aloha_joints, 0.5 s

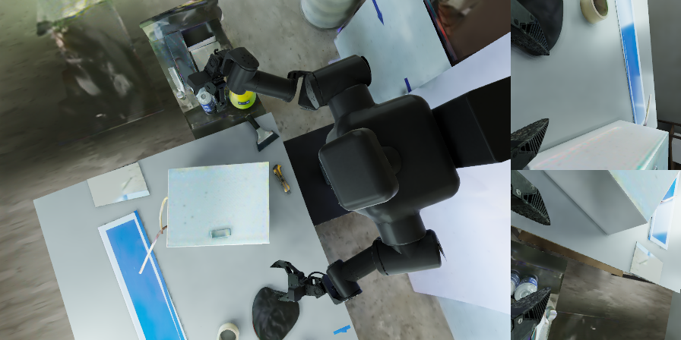R joints 4 -8 -33 -115 49 46 87, 372 -444 226, 52 22 -82, 36 -93 -2, 95. L joints 26 10 18 -104 -2 18 -33, 371 324 105, 76 -25 -60, -30 -95 1, 95. Camera 298 -33 1345, -3 -8 -100, -94 35 0
[0.451, 0.169, 0.312, -1.816, -0.034, 0.321, -0.581, 1.00, 0.071, -0.143, -0.581, -2.006, 0.848, 0.810, 1.522, 1.00]

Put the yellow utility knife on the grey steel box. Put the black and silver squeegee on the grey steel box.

[0.520, 0.261, 0.249, -1.856, 0.028, 0.306, -0.535, 0.95, 0.145, -0.222, -0.555, -2.018, 0.722, 0.790, 1.483, 1.00]
